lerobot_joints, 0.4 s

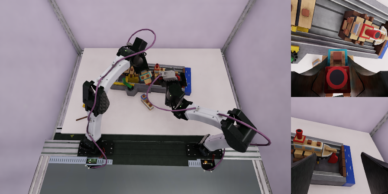R joints 49 81 41 43 55 -23, 351 -128 243, 99 -10 4, -11 -93 35, 85. L joints -31 118 117 -56 -4 -47, 428 38 181, 51 -20 -84, 20 -92 34, 31. Camera -168 6 935, 48 2 -88, 2 -100 -2
{"right_j1.pos": 48.6, "right_j2.pos": 80.7, "right_j3.pos": 41.5, "right_j4.pos": 42.5, "right_j5.pos": 54.8, "right_j6.pos": -23.1, "right_grip.pos": 98, "left_j1.pos": -30.8, "left_j2.pos": 118.1, "left_j3.pos": 117.5, "left_j4.pos": -56.0, "left_j5.pos": -4.0, "left_j6.pos": -46.5, "left_grip.pos": 36}

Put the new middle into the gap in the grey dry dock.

{"right_j1.pos": 39.3, "right_j2.pos": 81.7, "right_j3.pos": 41.3, "right_j4.pos": 43.2, "right_j5.pos": 53.7, "right_j6.pos": -23.7, "right_grip.pos": 99, "left_j1.pos": -30.8, "left_j2.pos": 117.4, "left_j3.pos": 117.6, "left_j4.pos": -55.9, "left_j5.pos": -3.7, "left_j6.pos": -46.7, "left_grip.pos": 0}
